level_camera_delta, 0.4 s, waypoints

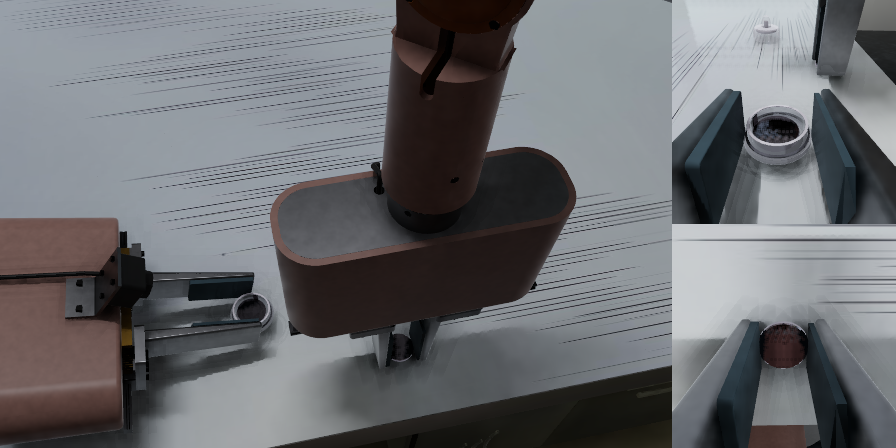R 44 419 197, 1 100 1, 98 -1 20, 18. L -66 408 217, 96 21 19, 20 -1 -98, 28. Camera 433, 0 82 57, 100 0 0

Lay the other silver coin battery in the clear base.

R495445499498500504498 L498499502501500500497
